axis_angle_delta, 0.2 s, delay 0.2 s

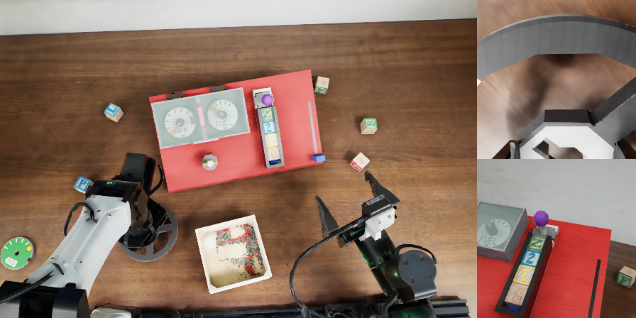R 233 -175 189, 92 38 -4, 39 -92 9, 99. L 201 220 37, -4 3 -100, 80 -59 -5, 45. Camera 34 36 895, 36 -2 -93, -4 -100 1

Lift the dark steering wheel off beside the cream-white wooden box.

left position: 0.2 0.2 -1.6; rotation: -0.39 -0.74 0.55 1.7; gripper: 0.0
